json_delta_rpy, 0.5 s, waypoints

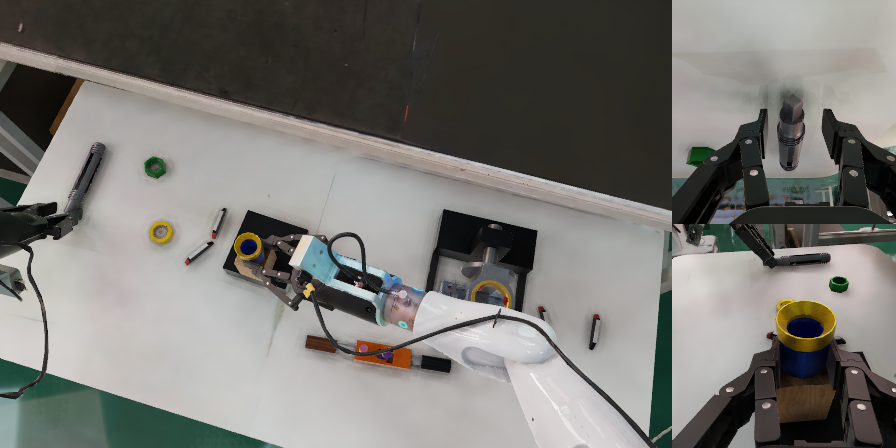R 455 179 122, 23 91 -35, 97 -23 2, 35. L 491 561 23, 58 -3 -82, 5 100 0, 44. Camera 232 5 931, 34 7 -94, 20 -98 0

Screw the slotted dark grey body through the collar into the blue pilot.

{"right": {"grip": 0.00}, "left": {"position": {"x": 6.9, "y": -2.1, "z": -6.8}, "rotation": {"roll": -0.4, "pitch": 0.0, "yaw": -0.2}}}
